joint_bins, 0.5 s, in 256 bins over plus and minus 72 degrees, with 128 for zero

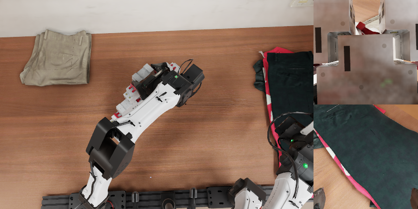R joints -44 45 40 -36 0 -1, 191 -435 201, 54 -54 -65, -70 -72 1, 89. L joints -45 121 105 -68 -65 97, 411 62 204, 67 61 -42, -67 74 1, 89. Camera 28 24 904, 36 0 -93, -4 -100 -1

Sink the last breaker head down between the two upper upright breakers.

128 128 128 128 128 128 246 130 105 120 139 137 121 249
